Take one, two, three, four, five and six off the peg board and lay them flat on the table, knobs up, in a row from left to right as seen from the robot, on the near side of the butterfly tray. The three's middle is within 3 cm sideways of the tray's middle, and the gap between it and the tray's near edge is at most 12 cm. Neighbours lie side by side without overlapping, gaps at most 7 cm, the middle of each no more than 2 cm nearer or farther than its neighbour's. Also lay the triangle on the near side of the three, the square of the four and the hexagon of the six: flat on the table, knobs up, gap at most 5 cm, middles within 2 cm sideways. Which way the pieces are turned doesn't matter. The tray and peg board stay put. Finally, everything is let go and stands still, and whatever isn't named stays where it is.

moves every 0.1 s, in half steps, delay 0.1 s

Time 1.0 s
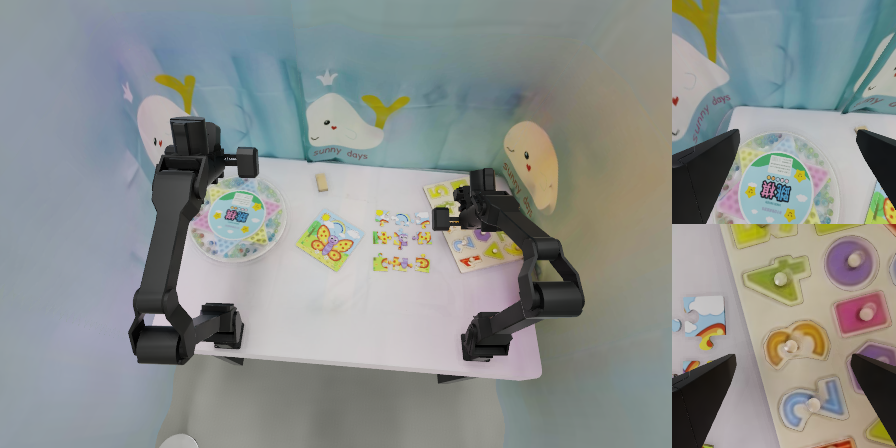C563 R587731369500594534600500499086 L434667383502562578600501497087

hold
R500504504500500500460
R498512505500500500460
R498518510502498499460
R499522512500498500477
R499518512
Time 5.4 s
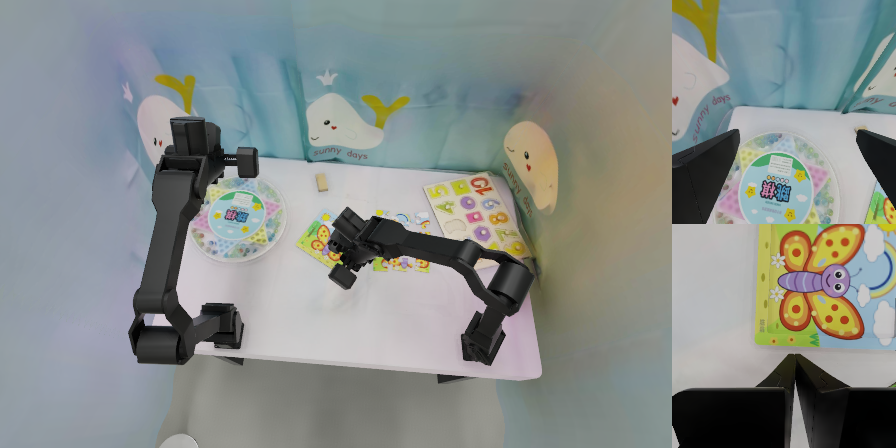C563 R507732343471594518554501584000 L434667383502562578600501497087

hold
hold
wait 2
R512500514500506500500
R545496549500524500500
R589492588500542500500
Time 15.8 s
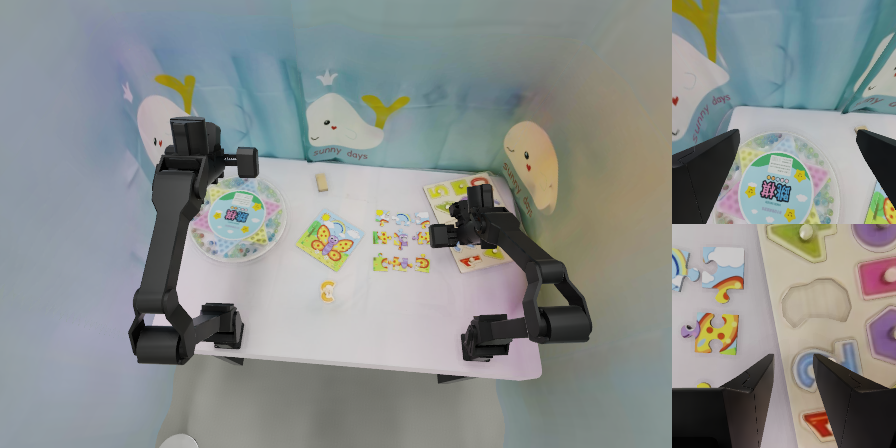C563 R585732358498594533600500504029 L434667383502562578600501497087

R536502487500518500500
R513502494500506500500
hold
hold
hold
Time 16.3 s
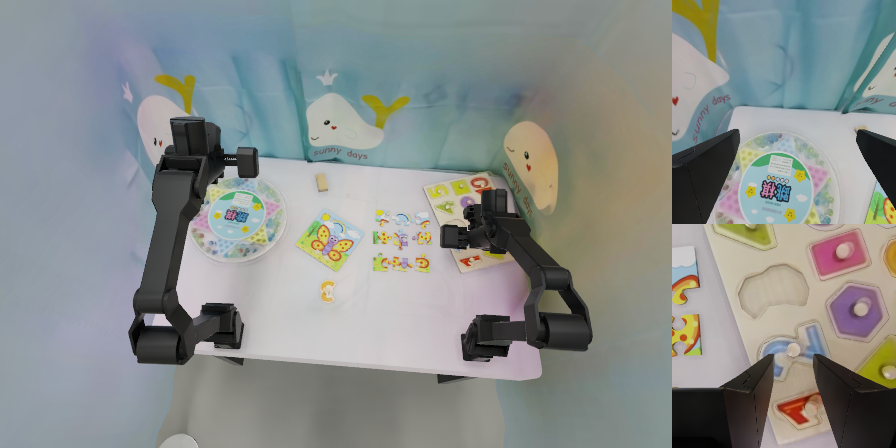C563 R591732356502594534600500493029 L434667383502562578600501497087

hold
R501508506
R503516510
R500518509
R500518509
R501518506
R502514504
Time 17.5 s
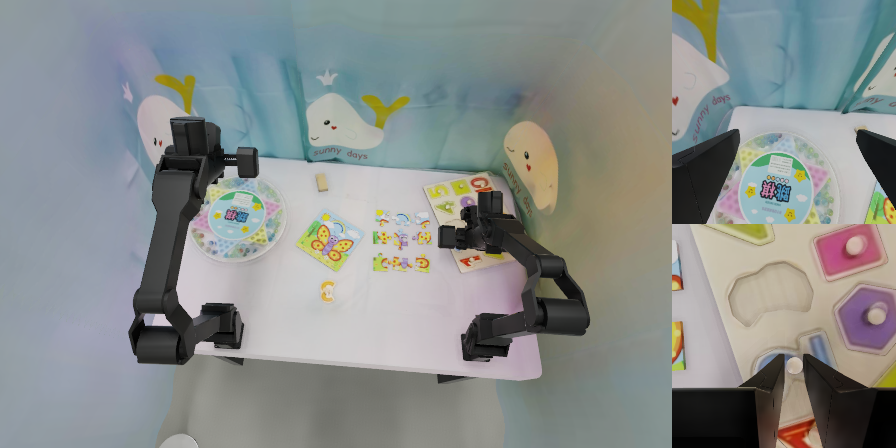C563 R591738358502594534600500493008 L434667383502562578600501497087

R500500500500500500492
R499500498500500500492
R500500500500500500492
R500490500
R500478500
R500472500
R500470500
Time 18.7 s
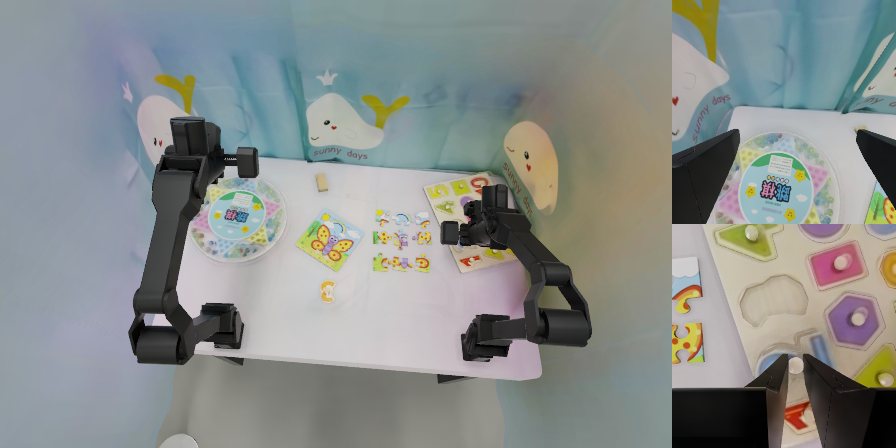C563 R591731358502594534600500493008 L434667383502562578600501497087

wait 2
R495500503
R480498510500494500492
R459494521500484500492
R437492530500476500492
R414490534500470500492
R392490534500464500492
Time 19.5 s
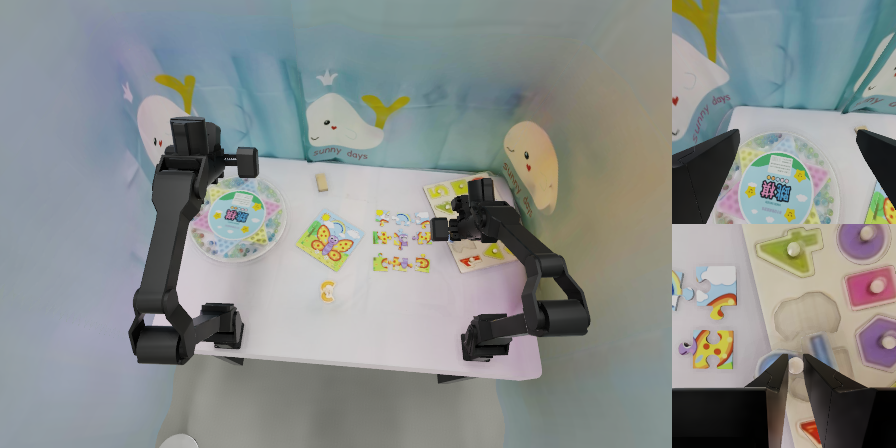C563 R582730363498594534600500505008 L434667383502562578600501497087

R371490529501460502492
R355490519503456501492
R337490505503452501492
R326496488500450500492
R318498471500448500492
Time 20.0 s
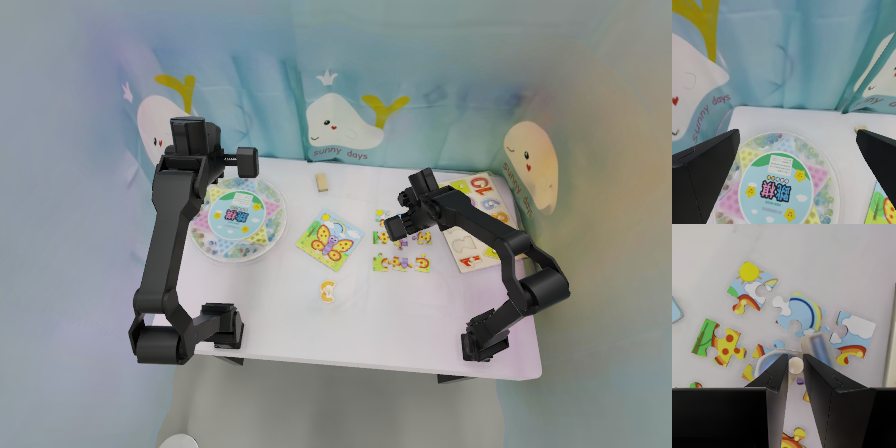C563 R542728367484594530589500546008 L434667383502562578600501497087

R316500449500448500492
R319502429500450500492
R329506413500452500492
R344508399500454500492
R360508391500456500492
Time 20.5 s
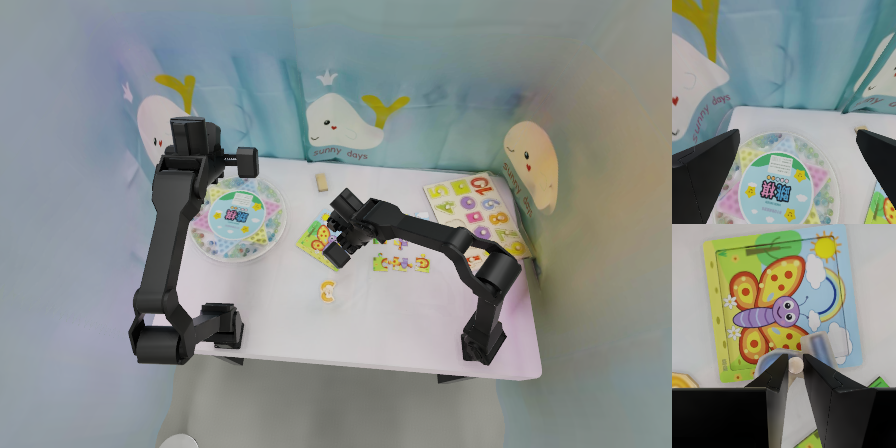C563 R499730349472594520560500580008 L434667383502562578600501497087

R382508389500462500492
R404508398500468500492
R427508411500474500492
R449506434500480500492
R470504459500488500492
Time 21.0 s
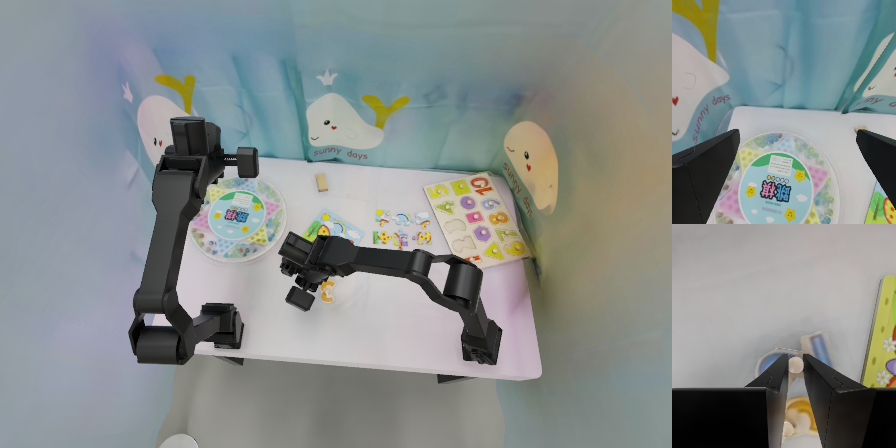C563 R477732327469594513538500592008 L434667383502562578600501497087

R488502486
hold
hold
hold
hold
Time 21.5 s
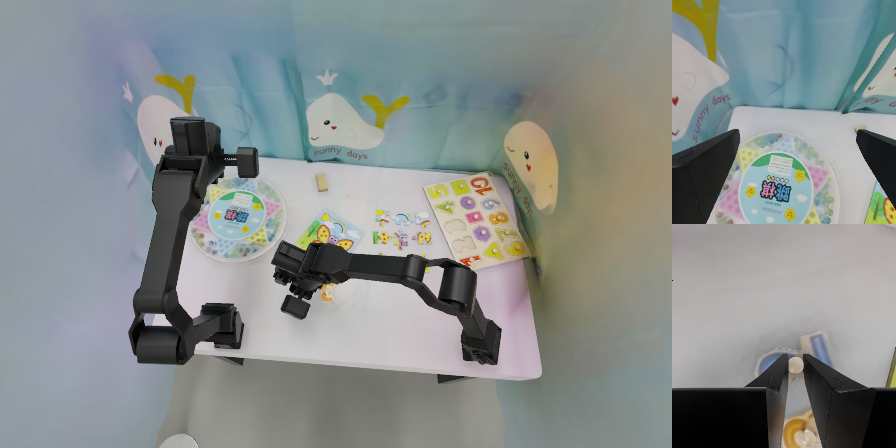C563 R475733324468594512535500594008 L434667383502562578600501497087

R500510500
R499518498
R500518500
R501516502
R500516500
R500514500
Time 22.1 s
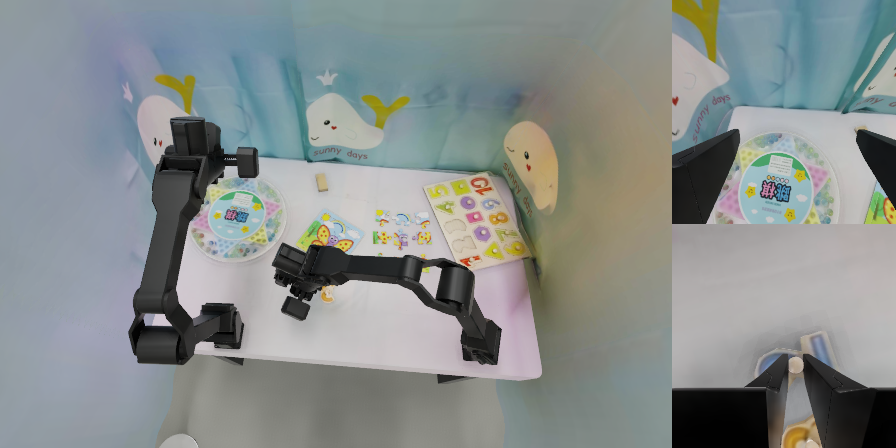C563 R475737323468594512535500594008 L434667383502562578600501497087

R500510500
R500508500
R500506500500500500520
R500502500500500500520
R501500502500500500518
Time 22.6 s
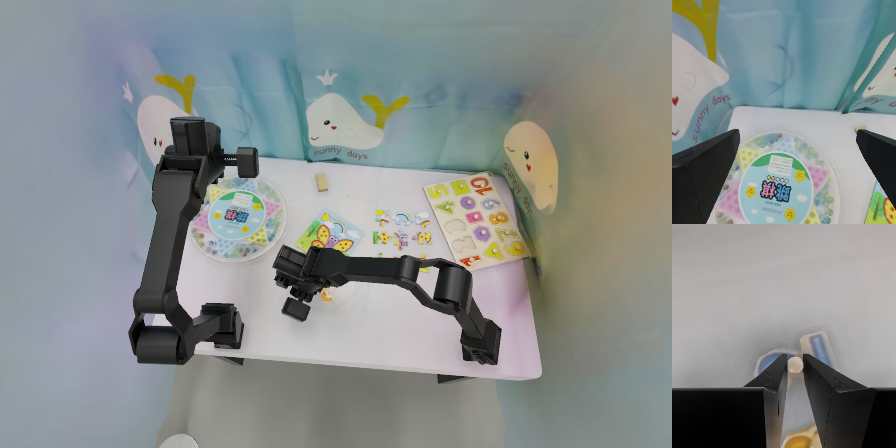C563 R475738323468594512535500594020 L434667383502562578600501497087

hold
R502494499
R502486499
R500474500
R500470500
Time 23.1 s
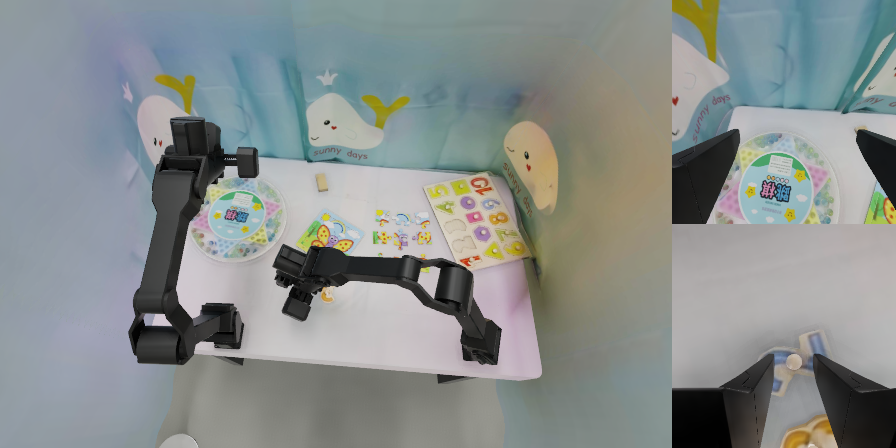C563 R475737323468594511535500594029 L434667383502562578600501497087

R500468500
R499482498
R500494500
hold
hold
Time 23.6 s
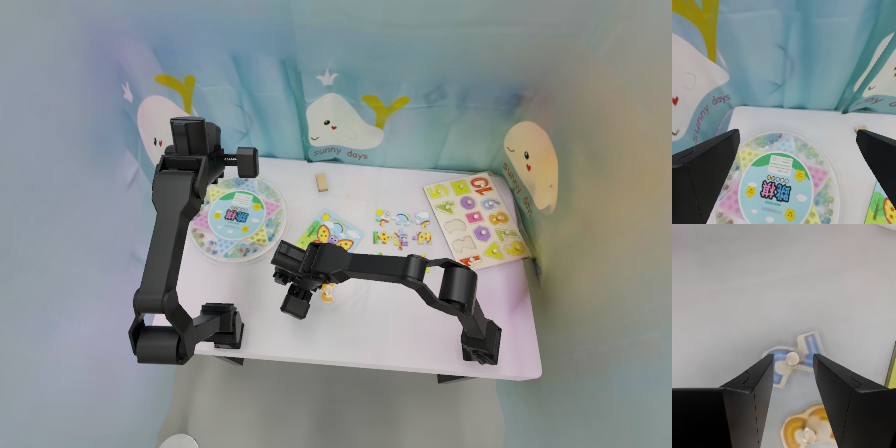C563 R475732323468594512535500594029 L434667383502562578600501497087

R505500506500502500500
R521494525501508502500
R547492555500516500500
R574486581500526500500
R599484596500532500500
R625484603500538500500
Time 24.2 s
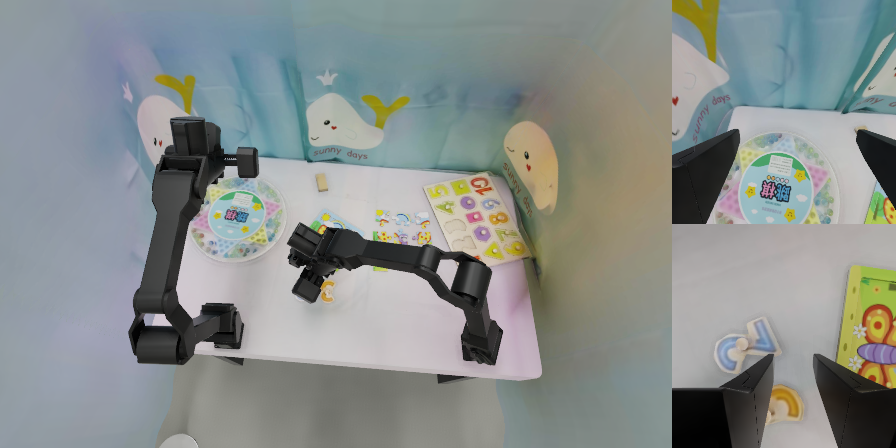C563 R488729338470594517550500587029 L434667383502562578600501497087

R647486601500542500500
R666486591499546498500
R682490577499550498500
R691494556500554500500
R696502534500554500500
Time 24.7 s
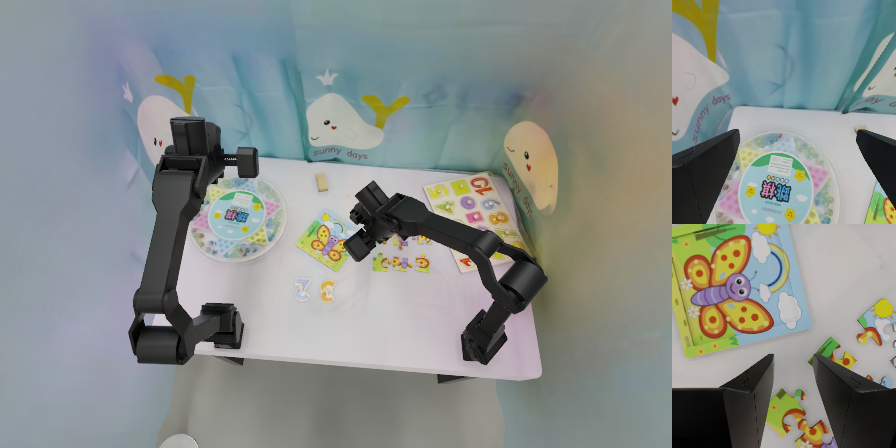C563 R530725359480594527581500559029 L434667383502562578600501497087

R691506512500554500500
R680510488500552500500
R665514471500552500500
R647518458498550501500
R627520450498546501500
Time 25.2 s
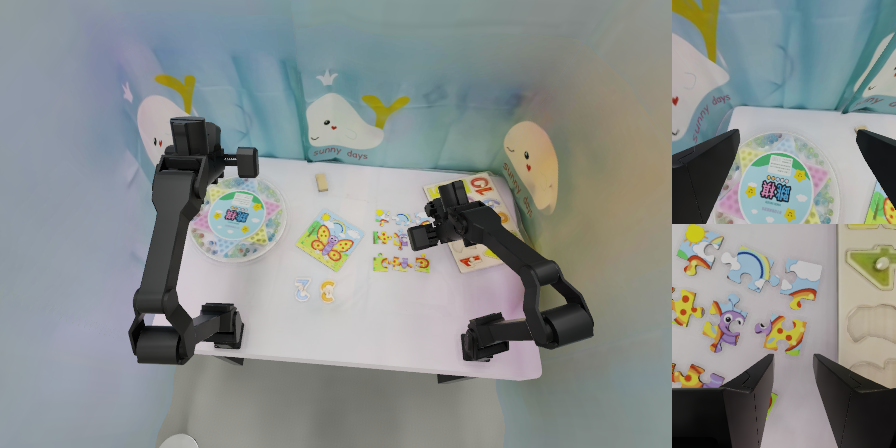C563 R574727356494594534599500516029 L434667383502562578600501497087

R604522448500540500500
R581522448500534500500
R563518455500528500500
R545514464500522500500
R525508479500512500500
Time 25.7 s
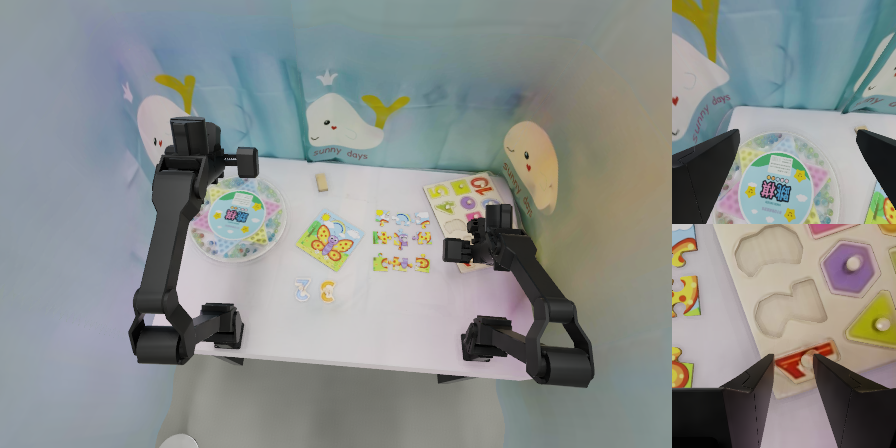C563 R593732344504594534599500488029 L434667383502562578600501497087

R509506491
hold
hold
hold
hold
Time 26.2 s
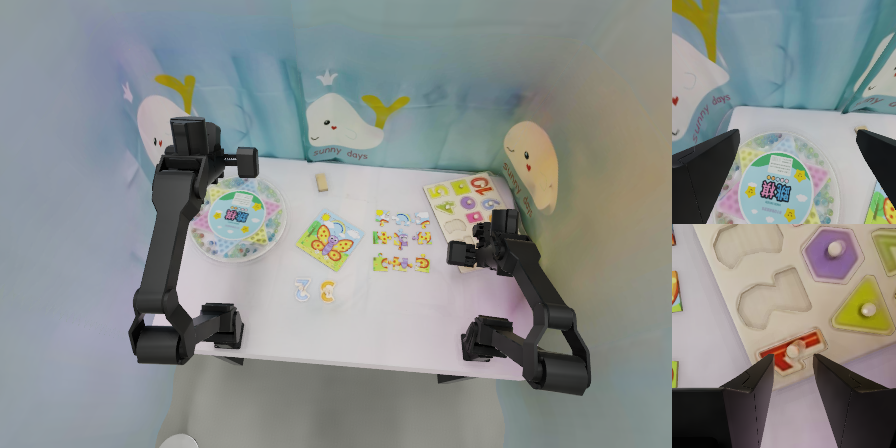C563 R594732343504594534599500486029 L434667383502562578600501497087

R500508504
R503518510
R503518510
R502518508
R501518506
R500514504
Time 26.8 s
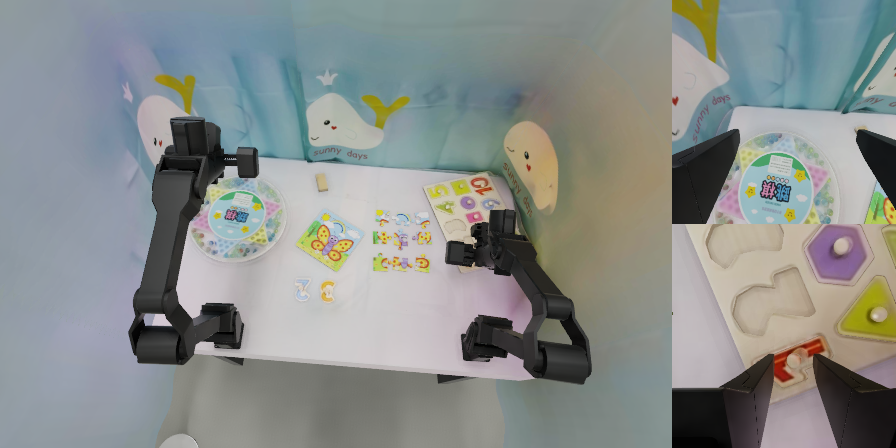C563 R595737345504594534599500486029 L434667383502562578600501497087

R501508502
R501506502
R502506499500500500471
R500502500500500500471
R500500500500500500486
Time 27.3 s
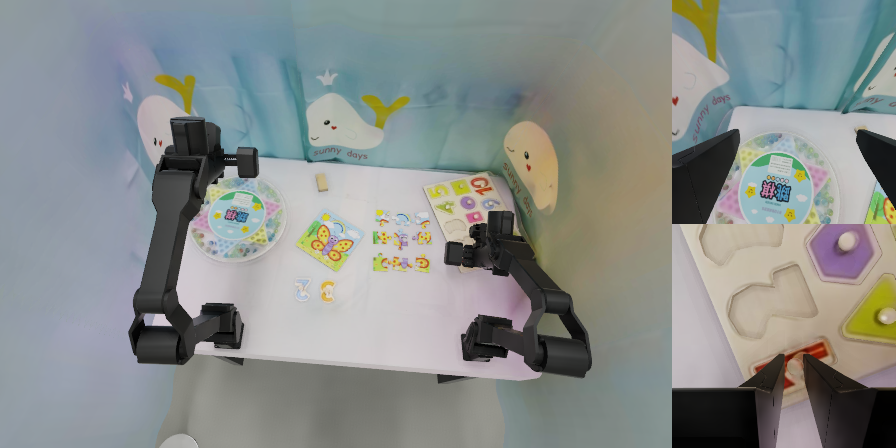C563 R595738345504594534599501486008 L434667383502562578600501497087

R500500500500500500492
R501500502500502500492
R500500500500500500492
R500490500
R500478500
R500472500
R501470502
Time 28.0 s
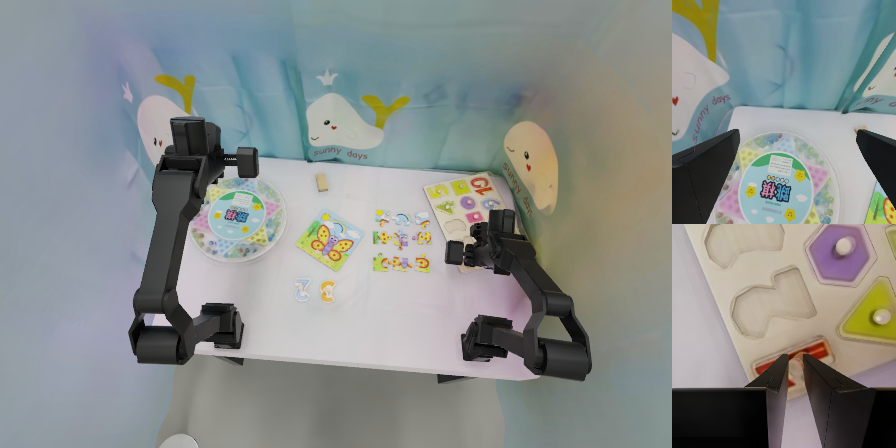C563 R595736345504594533599500486008 L434667383502562578600501497087

R501470502
R500480500
R501492502
hold
hold
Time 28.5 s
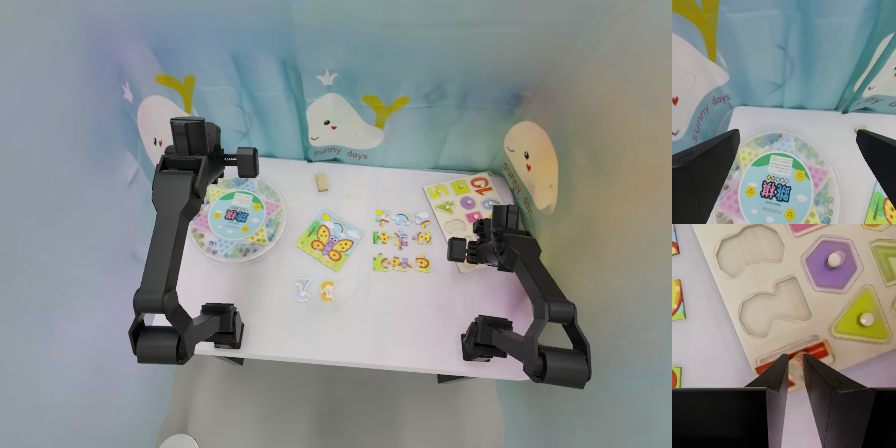C563 R595731345504594533599500486008 L434667383502562578600501497087

R498498505
R486492516500494500492
R469484531500486500492
R450478547502480499492
R430474557502474499492
R409472564500468500492
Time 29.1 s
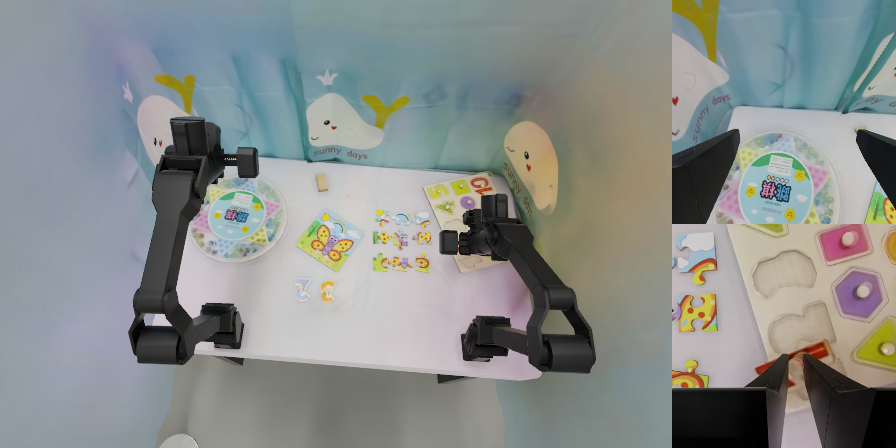C563 R585727354500594534600500500008 L434667383502562578600501497087

R386472566500462500492
R360474564500458500492
R338478552500456500492
R317484536500454500492
R300490515501452502492
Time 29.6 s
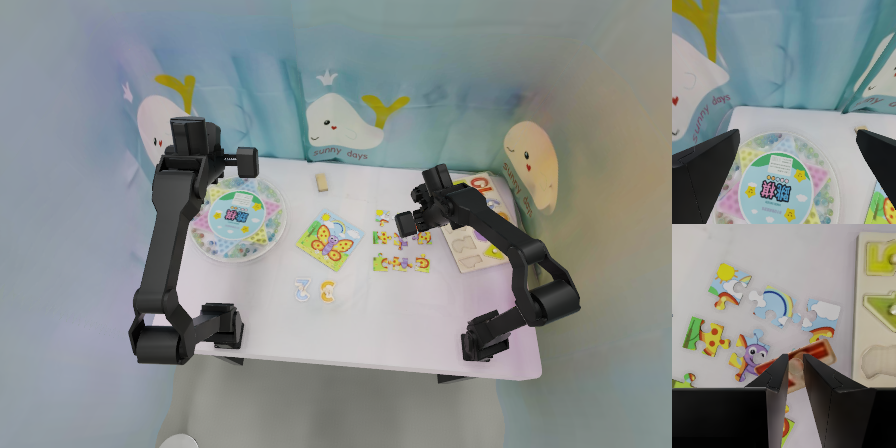C563 R549722368487594531593500537008 L434667383502562578600501497087

R290498491501452502492
R286504466500454500492
R288510438500454500492
R299516415500454500492
R314520396501456502492
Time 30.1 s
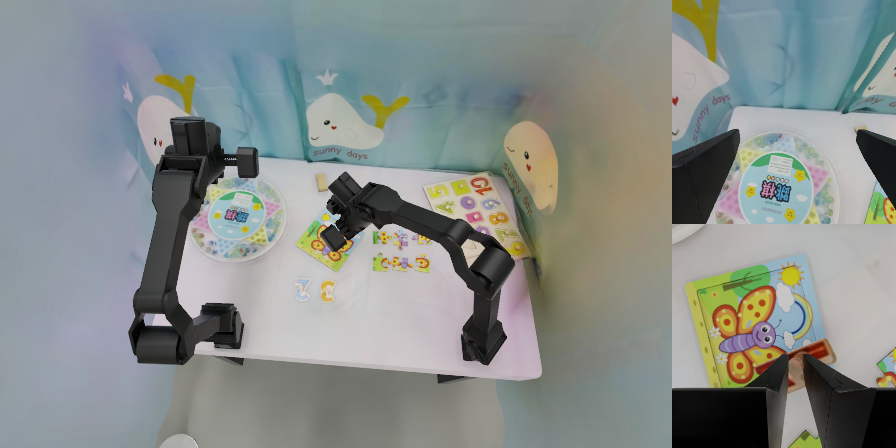C563 R496725357475594523570500572008 L434667383502562578600501497087

R337524385501462502492
R360526382500466500492
R388524388500470500492
R413520403500476500492
R440516425500482500492
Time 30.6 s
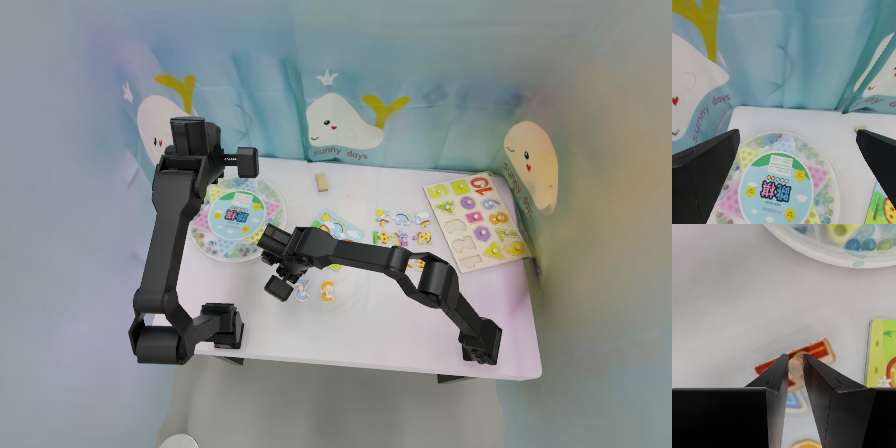C563 R463731329469594515545500589008 L434667383502562578600501497087

R467510456500490500492
R488504486
hold
hold
hold
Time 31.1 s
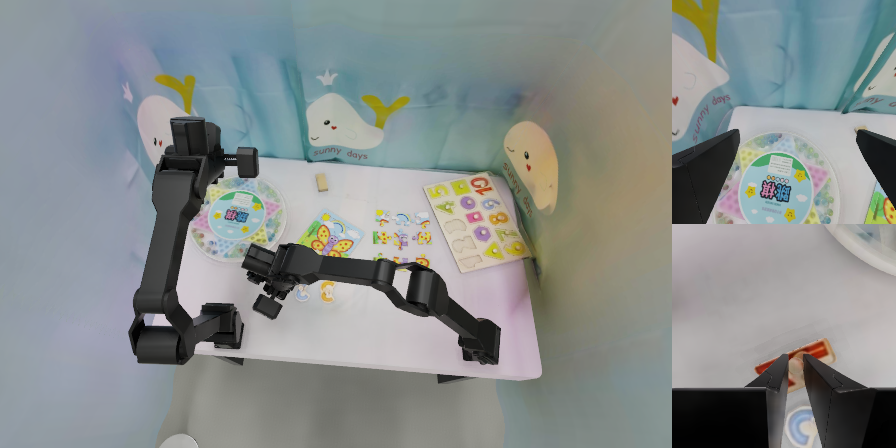C563 R459733324469594514541500591008 L434667383502562578600501497087

hold
R500512500
R500520500
R500518500
R500516500
R500514500
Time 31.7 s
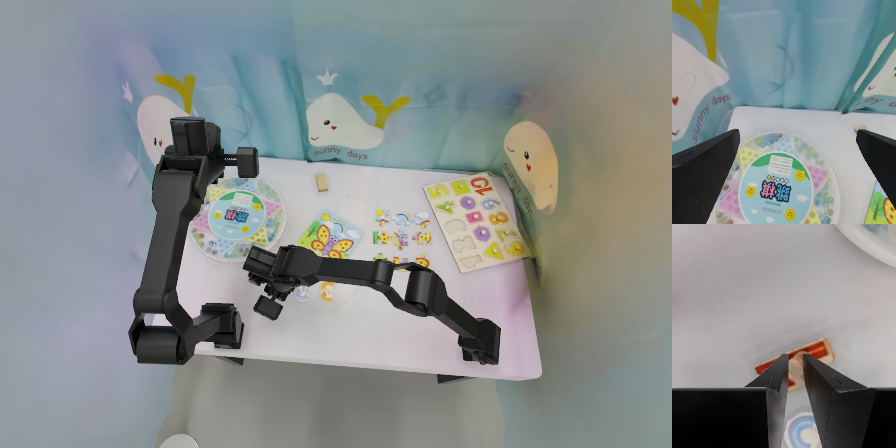C563 R459735324469594514541500591008 L434667383502562578600501497087

R500514500
R500510500
R499508498
R502506499500500500520
R502506499500500500520
